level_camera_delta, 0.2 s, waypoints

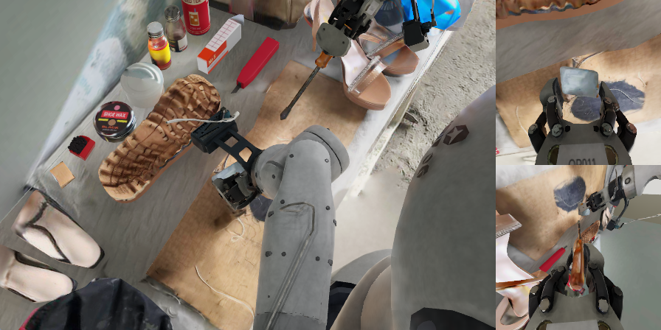R 135 714 571, -54 60 -59, -41 -80 -44, 16. L -15 847 400, -36 86 35, 71 1 71, 71. Camera 869, 0 89 45, 100 0 0

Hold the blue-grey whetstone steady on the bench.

R500500500500500500484 L500503499500497499532
